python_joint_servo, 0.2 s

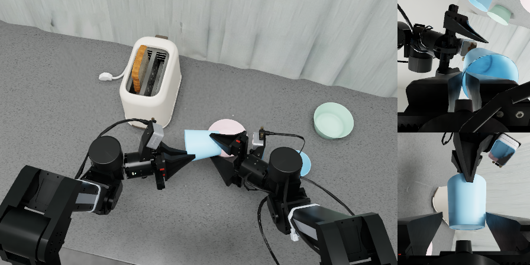R joints 15 106 39 50 -41 91, 387 -27 203, 52 82 -23, 32 7 94, 70. L joints -11 112 38 70 62 -25, 354 25 218, 28 -96 -5, 82 27 -51, 4. Camera 64 -4 991, 41 2 -91, 9 -100 2
right.servo_j([0.269, 1.841, 0.681, 0.874, -0.714, 1.586])
right.gripper.move(0.070)
left.servo_j([-0.199, 1.959, 0.662, 1.223, 1.086, -0.430])
left.gripper.move(0.004)

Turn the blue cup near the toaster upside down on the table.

right.servo_j([0.268, 1.842, 0.685, 0.865, -0.705, 1.586])
right.gripper.move(0.029)
left.servo_j([-0.199, 1.958, 0.662, 1.226, 1.085, -0.430])
left.gripper.move(0.000)
